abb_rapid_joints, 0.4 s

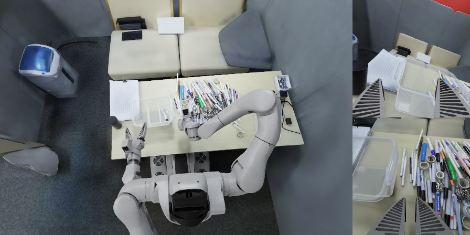R joints 52 -26 -137 -148 156 28 -55, 396 -22 148, 45 10 -89, 17 -99 -2, 23. L joints 141 -18 -10 -167 -18 31 -11, 354 272 207, 93 3 -37, 15 -94 31, 119. Camera 33 34 1272, 32 -1 -95, -6 -100 -1
T_ROB_R: MoveAbsJ [52.2,-26.3,-136.9,-148.2,156.4,28.2,-55.3], vmax, fine, tool0;
T_ROB_R: g_MoveTo 22.7;
T_ROB_L: MoveAbsJ [140.6,-18.2,-10.2,-167.0,-17.8,30.7,-10.5], vmax, fine, tool0;
T_ROB_L: g_MoveTo 119.2;

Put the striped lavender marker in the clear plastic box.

T_ROB_R: MoveAbsJ [47.1,-15.5,-151.6,-151.5,142.1,49.2,-54.2], vmax, fine, tool0;
T_ROB_R: g_MoveTo 23.0;
T_ROB_L: g_MoveTo 119.0;
